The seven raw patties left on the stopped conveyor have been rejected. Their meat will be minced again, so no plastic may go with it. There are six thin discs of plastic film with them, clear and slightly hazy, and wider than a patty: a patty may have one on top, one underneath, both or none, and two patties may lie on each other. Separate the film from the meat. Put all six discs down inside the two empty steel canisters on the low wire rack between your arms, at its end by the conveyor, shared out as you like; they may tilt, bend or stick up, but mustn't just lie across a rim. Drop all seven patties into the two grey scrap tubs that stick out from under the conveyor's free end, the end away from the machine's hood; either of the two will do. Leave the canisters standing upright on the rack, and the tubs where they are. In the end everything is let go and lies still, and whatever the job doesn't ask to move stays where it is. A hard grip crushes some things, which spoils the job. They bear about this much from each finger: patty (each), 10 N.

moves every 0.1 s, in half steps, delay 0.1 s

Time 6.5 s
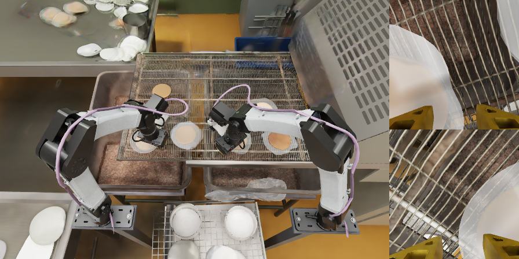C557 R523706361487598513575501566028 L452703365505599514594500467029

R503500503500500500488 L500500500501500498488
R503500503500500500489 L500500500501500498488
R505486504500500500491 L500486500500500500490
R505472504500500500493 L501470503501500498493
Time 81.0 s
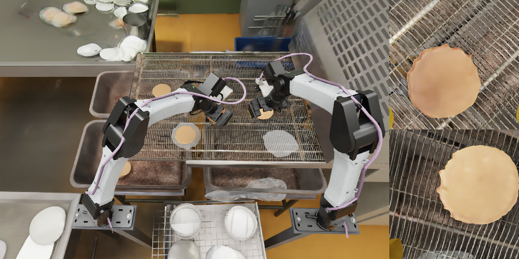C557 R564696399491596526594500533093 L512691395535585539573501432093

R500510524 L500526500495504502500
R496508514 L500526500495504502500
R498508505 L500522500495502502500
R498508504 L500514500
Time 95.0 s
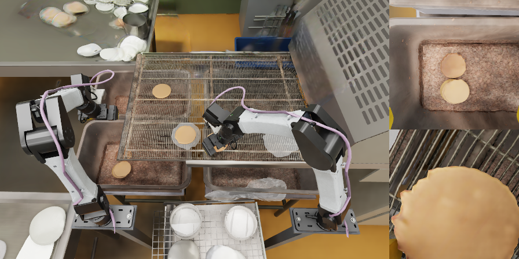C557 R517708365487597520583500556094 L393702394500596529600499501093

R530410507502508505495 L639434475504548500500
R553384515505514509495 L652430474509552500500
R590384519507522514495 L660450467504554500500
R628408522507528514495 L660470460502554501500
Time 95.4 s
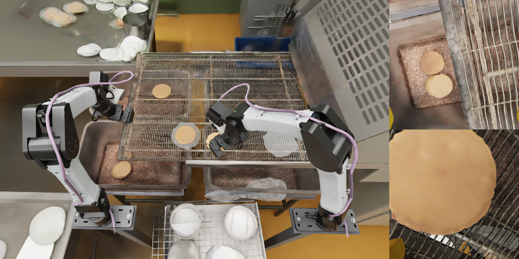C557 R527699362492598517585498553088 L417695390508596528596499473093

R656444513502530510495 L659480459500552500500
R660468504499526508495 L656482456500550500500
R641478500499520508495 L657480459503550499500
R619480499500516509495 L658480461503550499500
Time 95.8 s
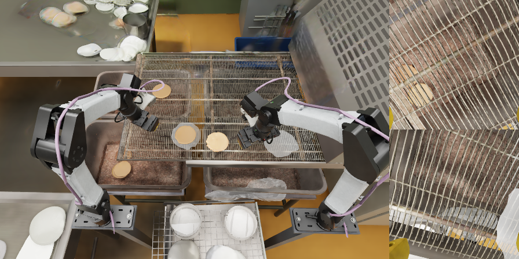C557 R556696362498599516593496535081 L444695383515596522584499446093

R576482501501508512495 L660480467503550499500
R549482504503504512495 L661480474503550499500
R516480507505498513495 L664482473503550499500
R500476509507498514495 L664482471503550499500
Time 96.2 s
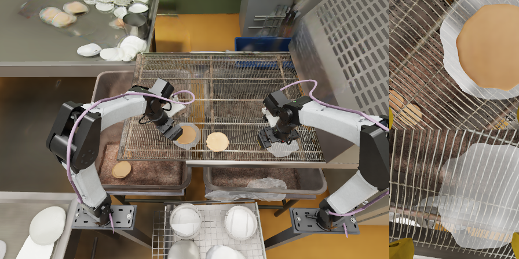C557 R568697361500599513595496530074 L467695377520597517567499426093

R491474511507496514495 L665484469503550499500
R490472513509498515495 L665486469503552499500
R492472514509500513495 L647490472503546497500
R492472514509500513495 L630494475503542497500
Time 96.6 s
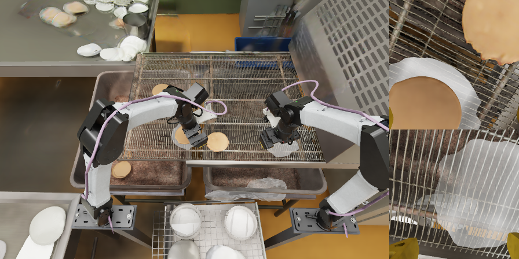C557 R568697360500599513595496531067 L493696371522597510544499410093

R492478512508500512495 L593492483502530496500
R494488508503500508495 L568490489502522496500
R497496503501500503495 L540486494502514496500
R497496503502500501495 L528484497503508497500
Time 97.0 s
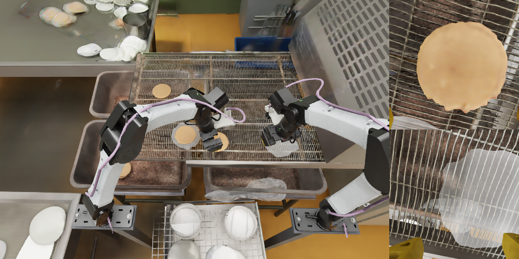C557 R568695361494599516595500531059 L507698368523597506529499404093

R498496504502500501495 L521482496502506496500
R498496504502500501495 L519482497
R498498504502500501495 L517484497
R498498504502500501495 L517484497
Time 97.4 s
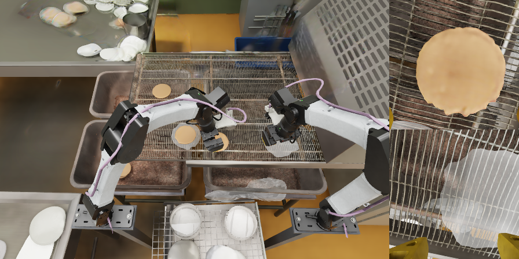C557 R568695362494599516595501531052 L508697369523597506528499404093

R499498502500500500495 L515488496
R500498500500500500495 L511492496
R499498502500500500495 L503498497
R499498502500500500495
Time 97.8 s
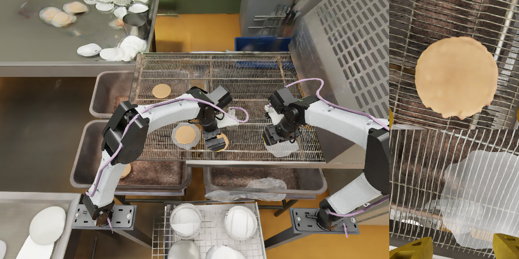C557 R568695362494599516595501531045 L510696368525597506527499404093

R499498502500500500495
R499498502500500500495
R499498502500500500495
hold
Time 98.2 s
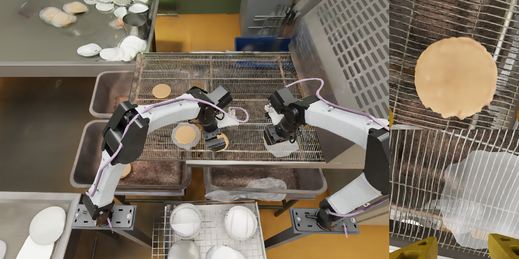C557 R568695362494599516595501531038 L510696368525597506527499404093

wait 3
R496508500 L504510502
R493518497 L506520501
R486544492 L513536501
R481568485 L519546502
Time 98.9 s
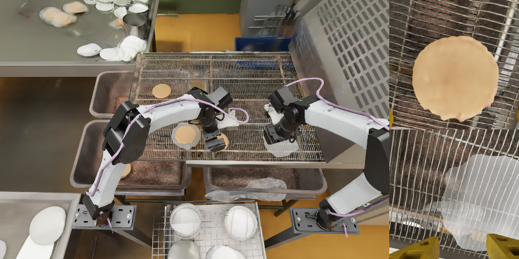C557 R567694363493598519595501531036 L510697368524597505527499404093

R486584472491500496500 L516544498
R494588469486502492500 L509538495
R501572474488504492500 L502524496
R502560477490502493500 L499514497
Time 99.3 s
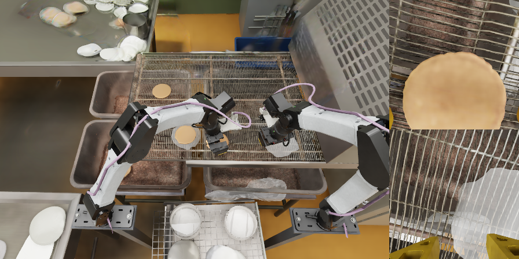C557 R563702365491597521595502532036 L513703368525597506525499403093

R504546476490502493500 L496510498
R505540474490502493500 L495512498
R508536473490502493500 L495510498
R507534475490502493500 L495512496
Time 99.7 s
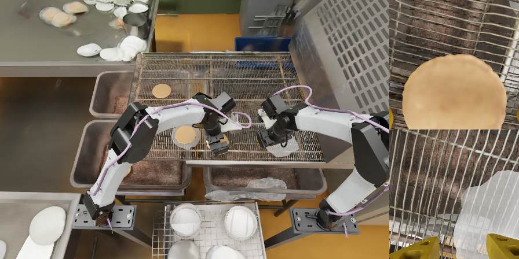C557 R563704365491598520595502532036 L514703369526596506525499403093

R507534475490502493500 L494512495
R507534475490502493500 L494510495
R507528479492502494500 L495506498
R506516487 L498504499
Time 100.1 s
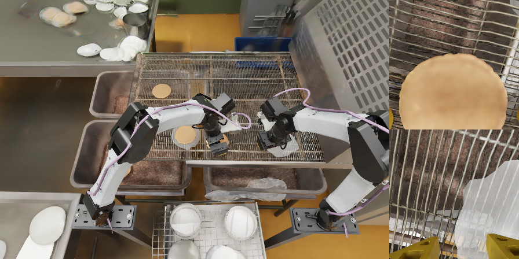C557 R563707362493598516595501531036 L513704368525597506526499404093

R503506497
hold
hold
hold
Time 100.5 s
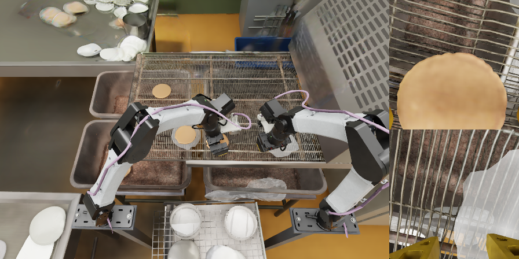C557 R564708361494599516595501531036 L513704368525597505526499404093

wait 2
L498504504
L498506505
L498508505
L496510505
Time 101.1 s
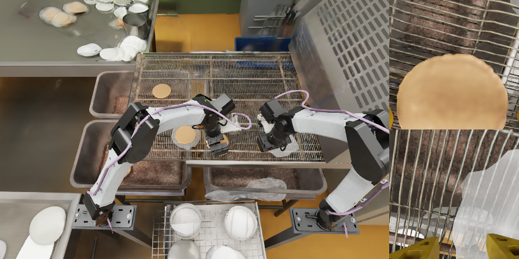C557 R564708361494599516595501531036 L513705368525597505526499404093

L496510505
L496512505
L496512505
L496512505
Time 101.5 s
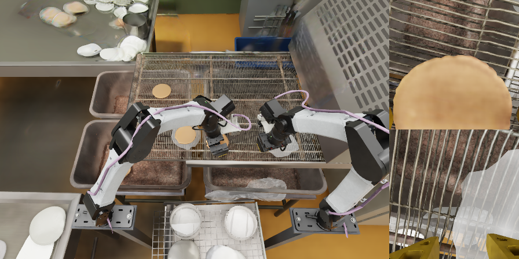C557 R564708361494599516595501531036 L513707368525597506526499404093

L494508504
L496504505
L494504504
L495504502
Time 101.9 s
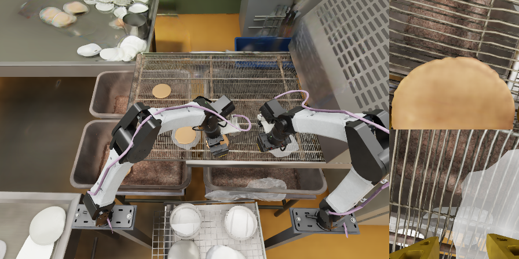C557 R564708361494599516595501531036 L513707368525597506526499403093

L495504502
L495504502
L495504502
L496504500
L498504499
L498504499
L498504499
L498504499
L498504499
L498504499
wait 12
R500500500502500501494 L498502499499500502495
R498500499502500501494 L498504499499500502495
R501500498500500500488 L498504499500498500495
R502500496500500500488 L499504497500498500495
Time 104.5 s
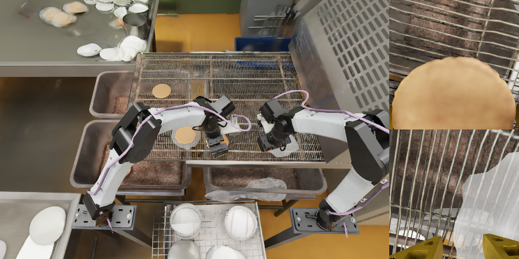C557 R564708362494598516595501531028 L513707368525597506526499403089

R501500498500500500488 L499504497499498502495
R501502498500500500489 L496504498
R501486498500500500491 L500498500
R501470498500500500493 L501492503
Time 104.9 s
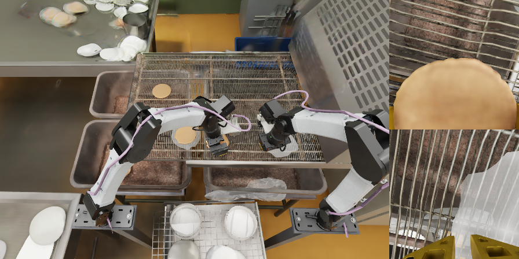C557 R563708362494598516595500531010 L514707368526596506526499403086

R503432499502500501494 L505476504
R498392505507500503495 L507460508
R491348520522500510495 L506446505
R488324523531500514504 L508434506505498494500
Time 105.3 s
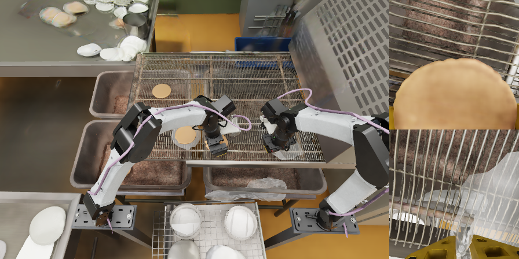C557 R566701357497599510595499531010 L512707368522598504526498403086

R494336513531500514500 L515430511507498490500
R496354509528500510500 L517426512508498488500
R499394508521502507500 L518426514508498488500
R497418512519502506500 L521426516508498486500
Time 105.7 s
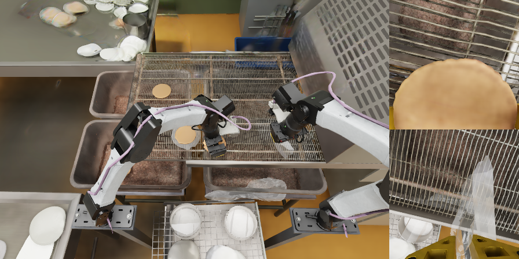C557 R566679356493598521595500532010 L510707366519598502526497404085

R497446512513502506500 L525426518511498485500
R498458510511502505500 L529426519512500483500
R497464512511502505500 L527426519512498483500
R497464512511502505500 L527426519512498483500
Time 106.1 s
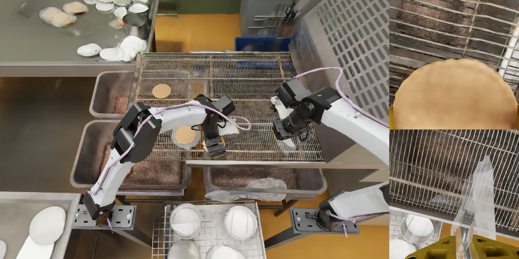C557 R566675356492597523595500532010 L510707366518598501526496404085

R497464512511502505500 L525432518511498485500
R497466512511502505500 L518442513508498486500
R498470510509502504500 L512462508506498492500
R499482506 L504488502
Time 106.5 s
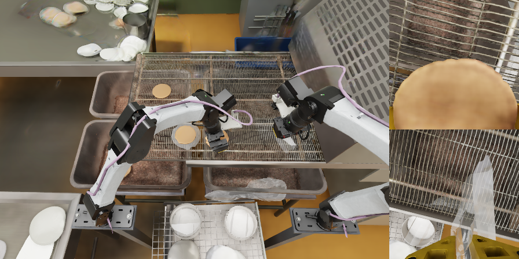C557 R566672357490596527595501531010 L513697368525597507526500404085

R501494503 L500504500
L498508499
L498508499
L498508499
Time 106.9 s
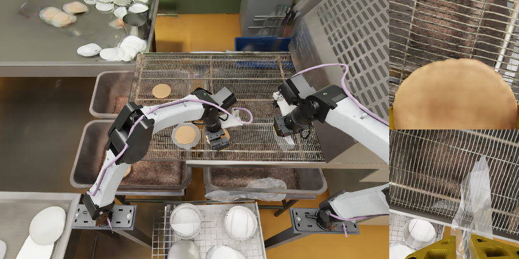C557 R566671358490596528595501531010 L513697369525597507527500404085

L498508499
L498508499
L499508497
L499508497
L498508499
L498508499
L498508499
L498508499
R493500486500496500500 L483506499497498501500
R486500472500490500500 L468506499497496501500
R469502431498480499500 L426506498497488501500
